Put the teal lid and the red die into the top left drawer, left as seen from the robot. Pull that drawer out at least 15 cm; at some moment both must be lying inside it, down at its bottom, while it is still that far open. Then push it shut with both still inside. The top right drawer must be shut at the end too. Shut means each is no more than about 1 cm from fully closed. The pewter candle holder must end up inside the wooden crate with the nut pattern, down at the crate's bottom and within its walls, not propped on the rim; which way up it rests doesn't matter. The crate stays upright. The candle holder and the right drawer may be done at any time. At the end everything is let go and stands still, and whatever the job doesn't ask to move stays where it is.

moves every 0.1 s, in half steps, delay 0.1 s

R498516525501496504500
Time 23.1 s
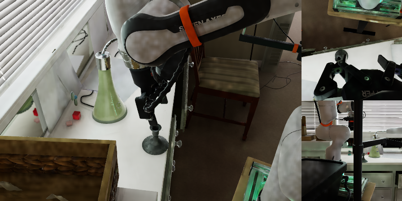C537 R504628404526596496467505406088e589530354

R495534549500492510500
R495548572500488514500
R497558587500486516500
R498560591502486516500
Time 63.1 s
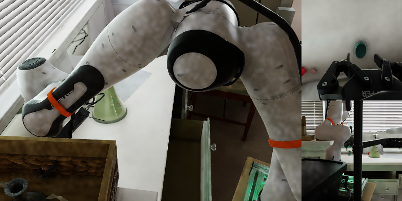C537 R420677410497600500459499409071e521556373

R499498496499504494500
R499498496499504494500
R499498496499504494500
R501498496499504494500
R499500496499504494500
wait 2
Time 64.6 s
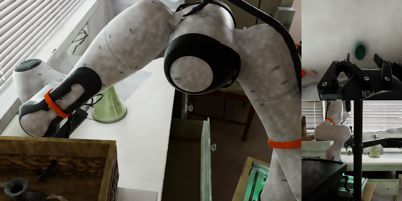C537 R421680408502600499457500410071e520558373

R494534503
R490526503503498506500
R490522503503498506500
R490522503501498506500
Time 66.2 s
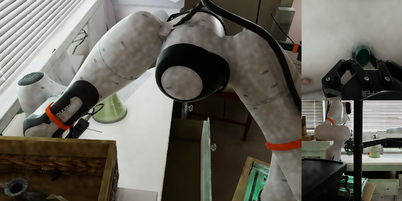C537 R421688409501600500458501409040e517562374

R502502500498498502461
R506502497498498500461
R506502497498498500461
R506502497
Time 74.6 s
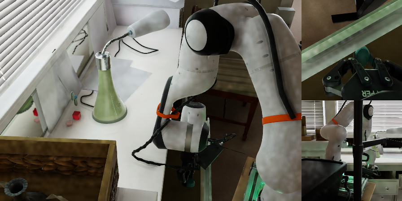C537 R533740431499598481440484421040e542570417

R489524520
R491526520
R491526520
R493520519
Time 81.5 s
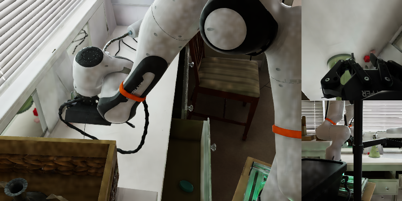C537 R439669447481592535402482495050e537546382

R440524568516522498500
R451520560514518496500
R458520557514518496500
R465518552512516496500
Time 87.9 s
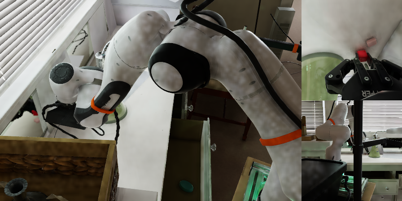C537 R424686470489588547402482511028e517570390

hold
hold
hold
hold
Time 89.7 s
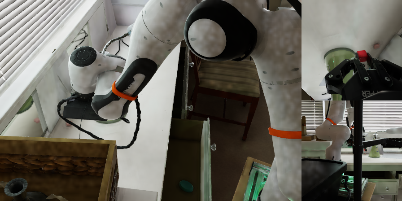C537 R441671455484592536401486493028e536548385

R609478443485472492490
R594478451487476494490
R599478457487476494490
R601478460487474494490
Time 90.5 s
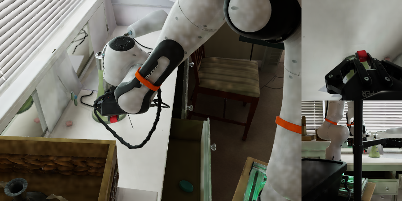C537 R465670448483596520405490471028e552539383

R610484475487470494490
R594486480491476493490
R598486479491476493490
R601486474489474492490
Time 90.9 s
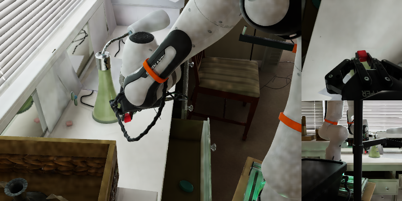C537 R477670449483597514409489461028e558536381

R611486473486470490490
R593484476489476492490
R595482475487474492490
R597482473487474492490
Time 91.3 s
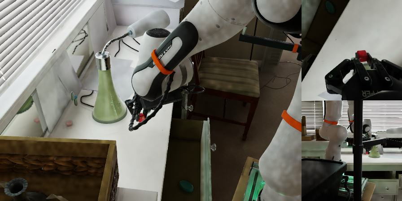C537 R490670449484599507413490451028e563534378

R607484473484470490490
R591484476487476492490
R594484478487476492490
R597484475485474492490
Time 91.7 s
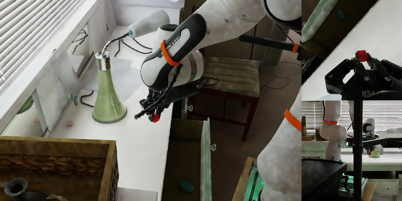C537 R502670449488599500420490441028e566533376

R606486476483472493490
R587484477485476496490
R588494478485474496490
R588504480483470495490
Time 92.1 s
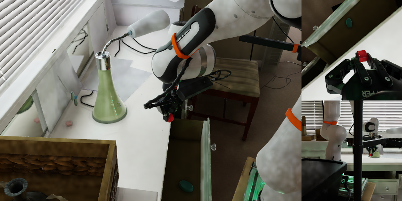C537 R515670449492599493427489433028e569532375

R590510480481468493490
R586528491485474494490
R577548500487480494490
R572566505489484494490
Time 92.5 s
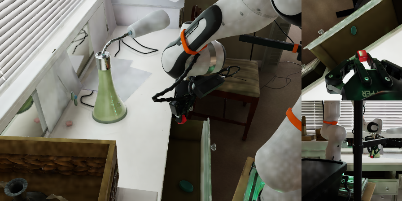C537 R527674449494599486435486425028e570532378

R551554502493488495490
R534562513495492497490
R519570519499494496490
R514582526
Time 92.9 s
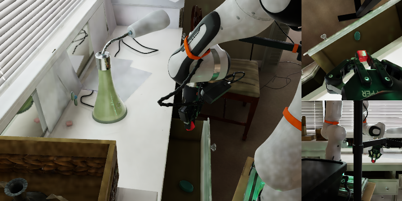C537 R533683450497599483437485423028e568535385

R510570525
R508576527
R507580531
R505588534
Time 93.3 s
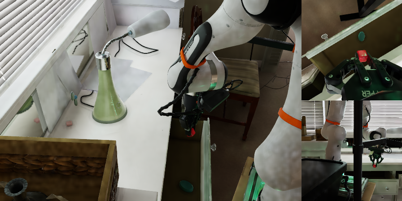C537 R535694453498599484438486423028e564540394

R502574528
R499580522
R497584519
R494592515
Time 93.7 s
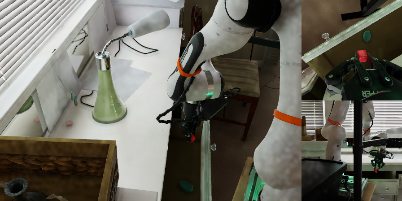C537 R536706456499599484438487423027e560547404

R494576511
R493580509
R493582507
R493590505
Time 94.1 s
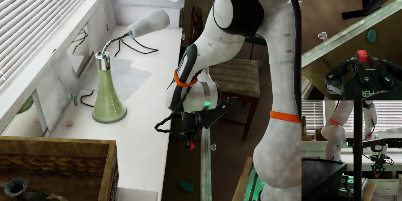C537 R536718457499599483438487423027e556555412

R493576505
R493576505
R491570505
R491564505
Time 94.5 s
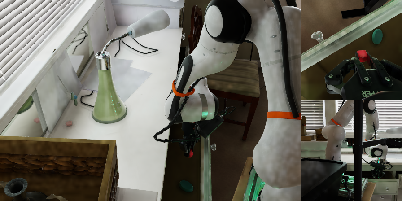C537 R536730457499599483438486423027e554564419

R493558505
R493548505
R493538505
R493526505
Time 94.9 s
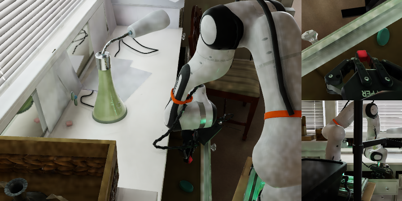C537 R536738457499599483438486423027e553571423

R493520505
R493518505
R492516503
R492518503
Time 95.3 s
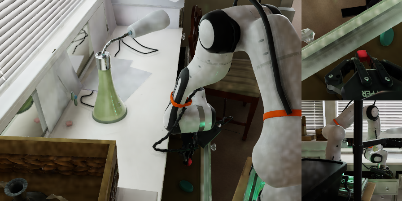C537 R536741457499599483438486423027e553574425

R494518503
R494512503
R494508503
R494502503
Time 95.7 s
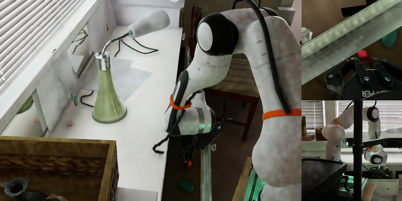C537 R536744457499599483438486423027e553576426

R494498503
R494496501499498504523
R494496501499498504523
R496496501498500502523
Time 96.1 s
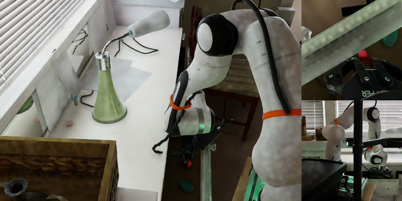C537 R536744458498599483439486422036e553576426

R496496501498500502514
R496496499
R496498499
R496498499
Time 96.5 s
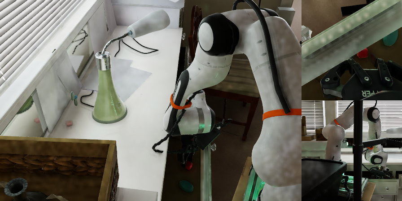C537 R536744458498599483438485423050e553576427

R498498498
R498498498
R497498496
R497498496
R497498496
R497498496
R497498496
R498498498
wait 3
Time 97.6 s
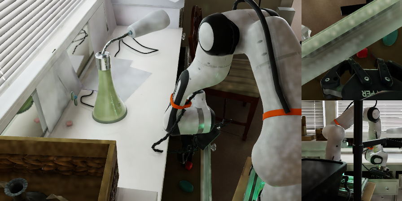C537 R535744458497598483439485422050e554576427

hold
hold
hold
hold
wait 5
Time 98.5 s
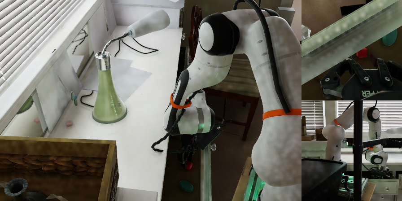C537 R535744458497598482439484423050e554576426

R500448500
R500400500
R504354497499498504460
R513320492498496510460
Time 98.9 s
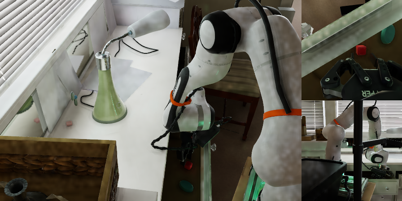C537 R534737460496598482439483422047e556571424

R518356483497496509460
R531356477496494513464
R536356472494492515475
R557378473493492517485
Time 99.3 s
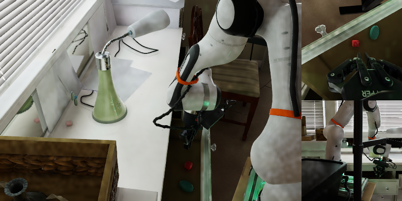C537 R535717460490597479443477421005e564556415

R575398476495492517495
R591420476496494517500
R571450477498496510500
R573472477498496510500
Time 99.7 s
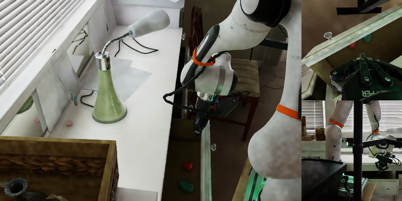C537 R547704460482595476448470420001e573547408

R574486479497494509500
R584492479496494511500
R574494483497496509500
R573514487496496511500
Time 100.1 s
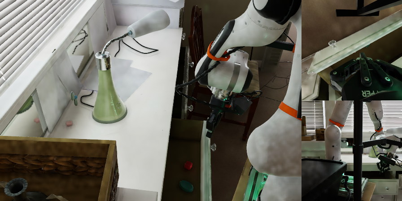C537 R557703458477593473452465420001e579546407

R569534487496494513500
R569554489494494515500
R552550494496496511500
R533570501495496509500
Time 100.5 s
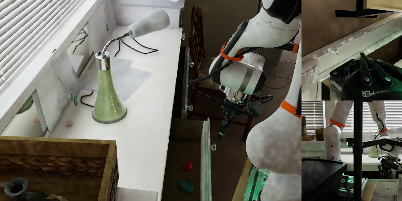C537 R567707456471591471457460419001e585549410

R513584504495496509500
R501600506494494511500
R499588506495496509500
R491590509495498509500
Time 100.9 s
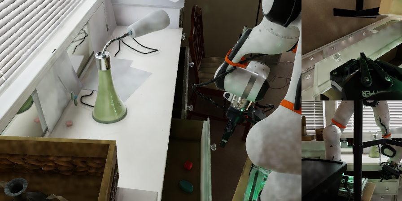C537 R568717455467588467462455419001e588556417

R484588513497498509500
R476566514
R472546514
R472528514
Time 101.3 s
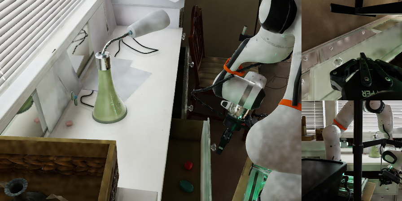C537 R565726455463586464465452420001e590564423

R472516514
R474512512503502495500
R473512510503502493500
R469514511503502493500
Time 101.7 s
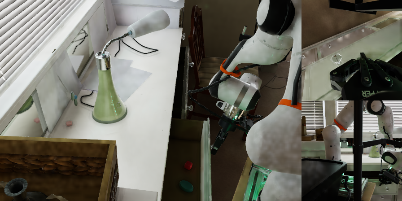C537 R560726457462585464467451419001e589566425

R463514512503504495500
R443514513504506499500
R425514515505508503500
R408514518507508509500
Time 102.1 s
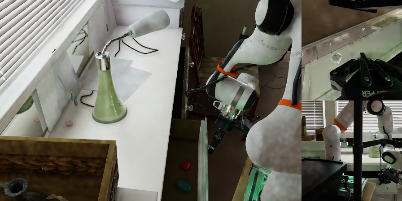C537 R556726457460585465467452419001e589566425

R394514520508508513500
R416514519508506511500
R416514519508506511500
R416514519508506513500
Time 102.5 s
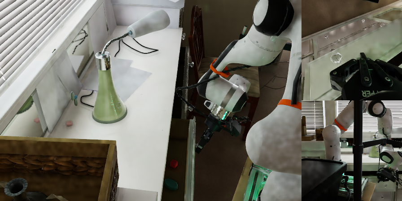C537 R542726459454583469468451419001e588568427

R434514516508506511500
R424512518508506513500
R416512519508506513500
R430512517508506511500
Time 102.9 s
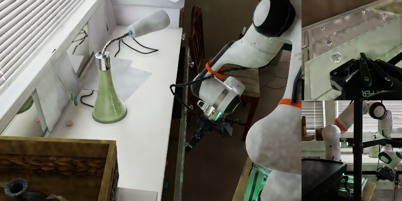C537 R532726461447580472471451418001e589571428

R428512517507506509500
R432512517507506507500
R442514515505504505500
R448514514504504501500
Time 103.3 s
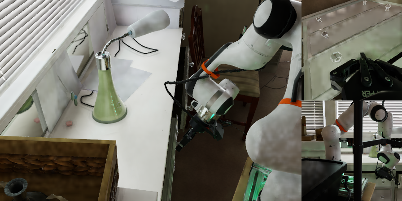C537 R523726462442577474472451417001e589574430

R453514513
R459514512
R469514511
R471514508501504496500
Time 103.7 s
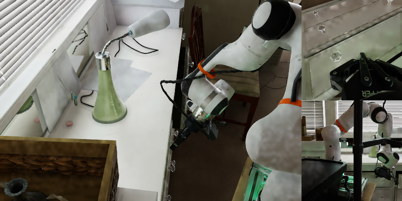C537 R518726463440576475473451417001e589576431

R473516508501504494500
R473516508501504494500
R471516508501504494500
R469516509501504494500
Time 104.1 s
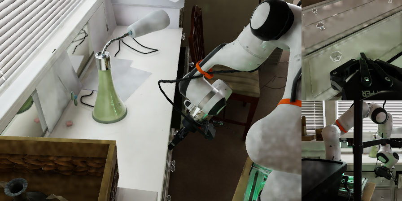C537 R516726463440576475474451417001e588576431

R469516509501504494500
R469516509501504494500
R469516509501504494500
R469516509501504494500
R469516509501504494500
R469516509501504494500
R469516509501504494500
R469516509501504494500
R469516509501504494500
R498514514507504493500
R528512522515504492500
R557510526521504491500
R557508518517502491500
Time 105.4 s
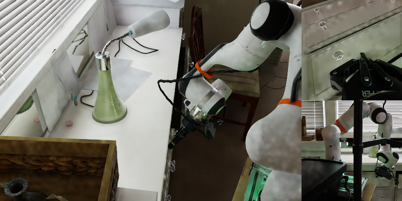C537 R517726467441578479473456415001e589576431

R574508521519502491500
R581504528521500489500
R586502535524500488500
R566500524519500489500
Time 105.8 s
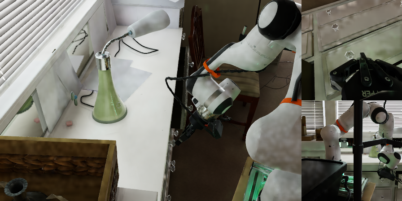C537 R527727473441580487471464411001e594576430

R560498533519498489500
R554500546520498487500
R554500565522498486500
R543502554518498487500
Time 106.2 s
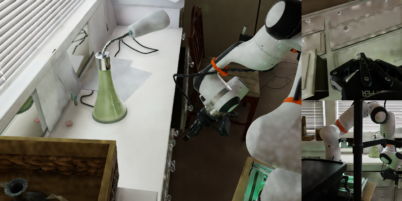C537 R535726480443582495470473408001e598576429

R544504560519498489500
R548508565521496489500
R554512577523496488500
R546516562517498489500
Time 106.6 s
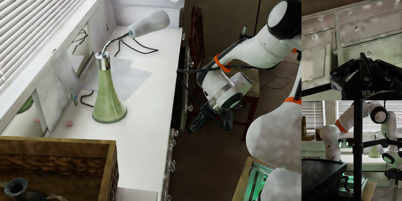C537 R540724490444583502470482406001e599576429

R541520567519498489500
R537524573518498487500
R537526585522498486500
R531526568519498489500
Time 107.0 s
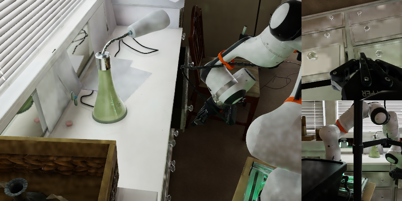C537 R545724501446584509470491405001e601579429

R525526573519498489500
R522526580521498489500
R520524592523498488500
R515524575519498489500
